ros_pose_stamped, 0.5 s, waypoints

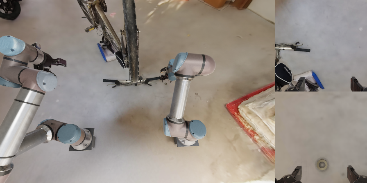R 599 -367 48, -1 0 -100, 9 100 0, 88. L 376 463 594, 47 0 -88, -1 100 -1, 87. Camera -172 -5 1198, 50 -3 -87, -4 -100 1
right_pose: {position: {x: 0.5991, y: -0.3665, z: 0.0483}, orientation: {x: -0.044, y: -0.999, z: -0.001, w: 0.003}}
right_gripper: {position: 0.0876}
left_pose: {position: {x: 0.3760, y: 0.4627, z: 0.5937}, orientation: {x: -0.007, y: 0.971, z: -0.003, w: 0.241}}
left_gripper: {position: 0.0871}

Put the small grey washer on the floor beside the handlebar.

right_pose: {position: {x: 0.6034, y: -0.3702, z: 0.0138}, orientation: {x: -0.044, y: -0.999, z: 0.001, w: 0.001}}
right_gripper: {position: 0.0556}
